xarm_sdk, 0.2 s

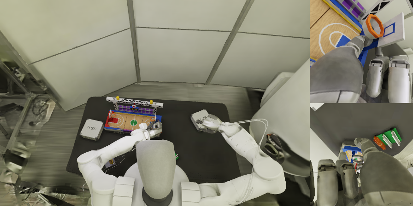R 465 -274 219, 32 26 -91, -70 -58 -41, 34, tips -51 -69 198, -47 -110 198, -28 -73 99, -8 -77 94, 10 -84 84. L 516 20 130, 98 -8 -18, -8 -100 -1, 12, tips -46 82 191, -45 102 189, -28 77 99, -7 79 94, 11 85 83. Camera -85 15 1320, 54 2 -84, 7 -100 2
right.set_servo_cartesian([465.1, -273.8, 218.9, -155.7, -0.4, -50.5])
right.set_gripper_position(302)
right.move_thumb(-50.9, -68.9, 198.0)
right.move_index(-47.2, -109.9, 198.0)
right.move_middle(-28.3, -73.2, 99.3)
right.move_ring(-8.2, -77.0, 94.2)
right.move_little(10.2, -84.5, 84.1)
left.set_servo_cartesian([516.0, 20.0, 130.1, -176.0, -79.7, -8.7])
left.set_gripper_position(109)
left.move_thumb(-45.6, 82.0, 190.5)
left.move_index(-44.7, 102.0, 188.7)
left.move_middle(-28.2, 76.6, 99.1)
left.move_ring(-7.4, 79.0, 94.1)
left.move_little(11.2, 85.4, 83.4)

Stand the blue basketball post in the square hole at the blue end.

right.set_servo_cartesian([465.4, -273.7, 219.2, -155.6, -0.5, -50.5])
right.set_gripper_position(318)
right.move_thumb(-50.8, -69.1, 198.0)
right.move_index(-47.1, -109.8, 198.0)
right.move_ring(-8.3, -77.1, 94.1)
left.set_servo_cartesian([516.2, 19.2, 128.2, -175.9, -79.6, -8.7])
left.set_gripper_position(0)
left.move_middle(-28.2, 76.7, 99.1)
left.move_ring(-7.5, 79.2, 93.9)
